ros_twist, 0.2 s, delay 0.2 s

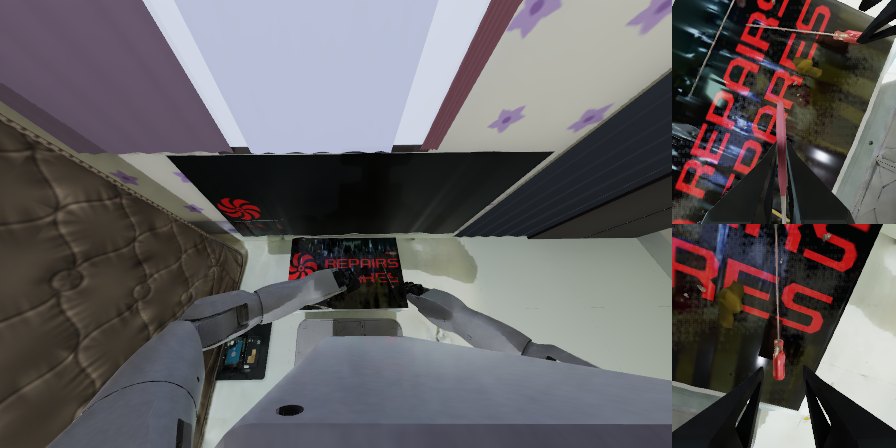R 308 -245 33, 20 5 -98, 33 -94 2, 47. L 351 -30 68, 15 -40 -90, -91 -40 2, 11. Base. Camera 159 62 1027, 47 0 -88, 0 -100 0

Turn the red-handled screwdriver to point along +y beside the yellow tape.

right_twist: {linear: {x: 0.008, y: -0.001, z: -0.034}, angular: {x: -0.01, y: -0.05, z: -0.02}}
right_gripper: {position: 0.047}
left_twist: {linear: {x: 0.117, y: 0.012, z: -0.029}, angular: {x: 0.04, y: 0.04, z: 0.19}}
left_gripper: {position: 0.000}
cmd_vel: {linear: {x: 0.000, y: 0.000}, angular: {z: 0.00}}
